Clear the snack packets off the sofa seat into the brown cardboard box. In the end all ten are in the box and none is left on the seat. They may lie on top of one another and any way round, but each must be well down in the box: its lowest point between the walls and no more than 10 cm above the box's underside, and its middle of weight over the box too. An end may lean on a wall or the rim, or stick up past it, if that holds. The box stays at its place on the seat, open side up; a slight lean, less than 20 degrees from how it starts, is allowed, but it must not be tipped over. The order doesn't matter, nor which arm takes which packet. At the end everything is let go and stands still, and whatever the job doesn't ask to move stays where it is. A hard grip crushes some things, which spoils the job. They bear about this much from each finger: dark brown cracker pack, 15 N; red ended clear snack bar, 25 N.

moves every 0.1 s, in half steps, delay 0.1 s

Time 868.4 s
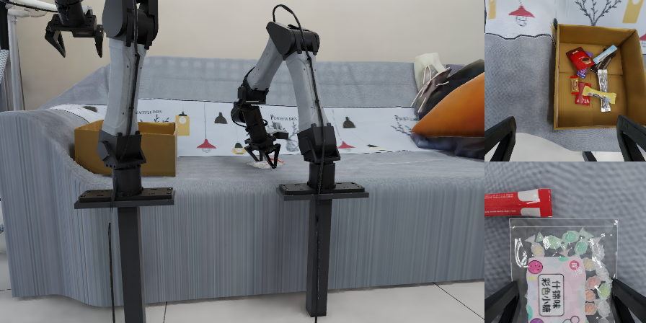C510 R522556536530594514550497413080 L391472496490577564598498519090

R500502494496502500495
R500502494496502500506
R500502494
R497484492
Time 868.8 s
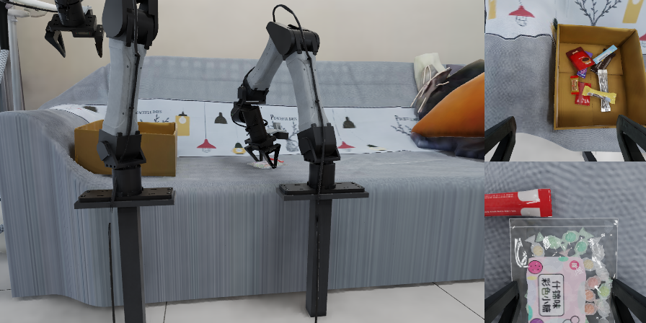C510 R522556536530594514550497413080 L391472496490577564598498519090

R493468491
R479442488497496501500
R468416489500490500500
R444392489506476502500
R428374487509464504500
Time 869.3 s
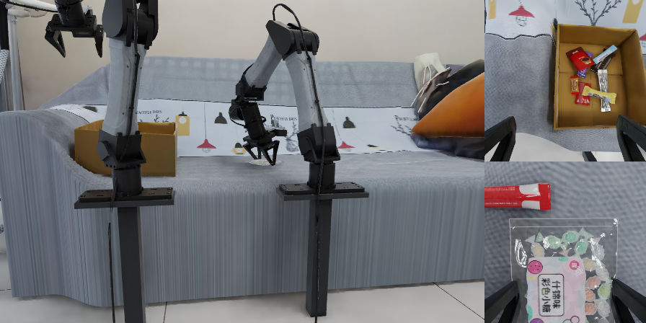C510 R519553534531594512552494415081 L391472496490577564598498519090

R421368482512456503500
R417372481510450502500
R421382478509448499500
R423390478510446497500
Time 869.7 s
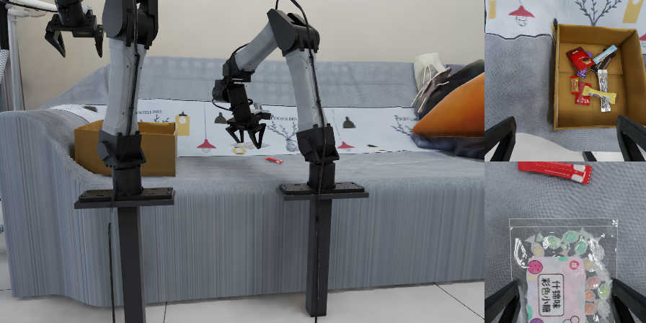C510 R505538533524595522570498428081 L391472496490577564598498519090

R424396479510446497500
R424396481511444500500
R426402482513446501500
R427410482513448501500
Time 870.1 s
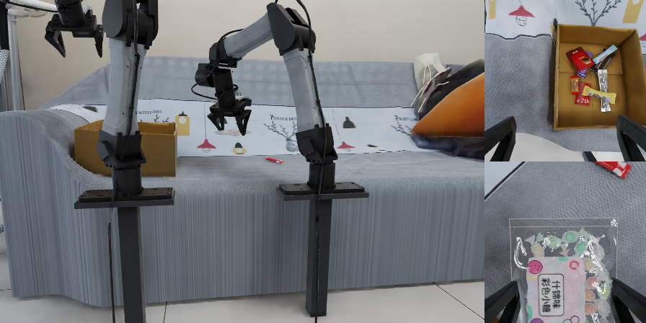C510 R491527530517594529587500450081 L391472496490577564598498519090

R449428487511460500500
R446434490511460500500
R440438489510458497500
R445446492509464499500
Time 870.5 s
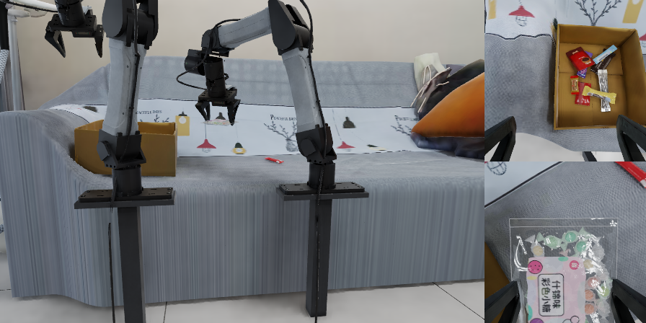C510 R482519528509593535595502470081 L391472496490577564598498519090

R435452490509460499500
R432458488509456499500
R439460491509464499500
R429458489508460501500
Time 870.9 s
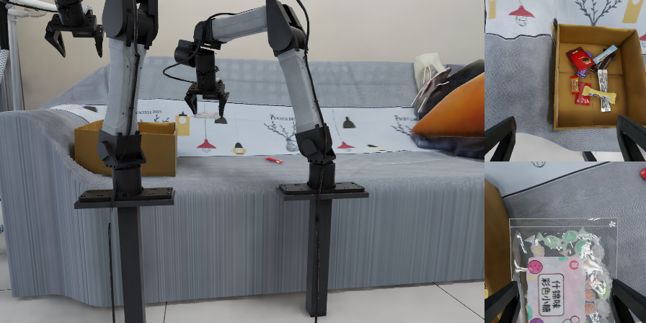C510 R472515527502592539599502488081 L391472496490577564598498519090

R423458489508456501500
R435462492507462503500
R428466487507460503500
R422466487507456503500
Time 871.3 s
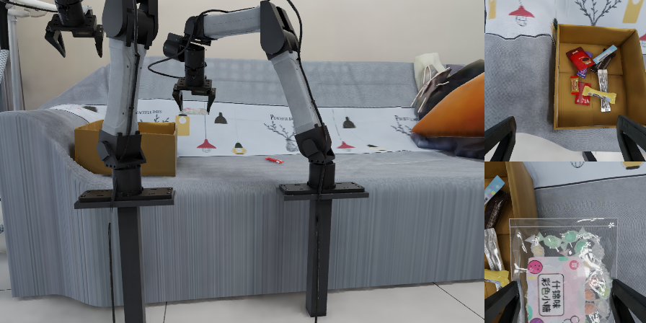C510 R462512525495591541600502507081 L391472496490577564598498519090

R426466491509462506500
R420472486509460506500
R415476486509456506500
R420474490509462506500
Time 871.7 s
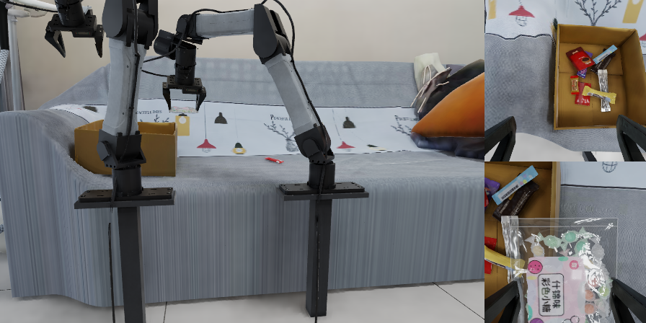C510 R452510524489591540597501525081 L391472496490577564598498519090

R414484488509460506500
R410490488509458506500
R418490490508462507500
R416502491508460507500
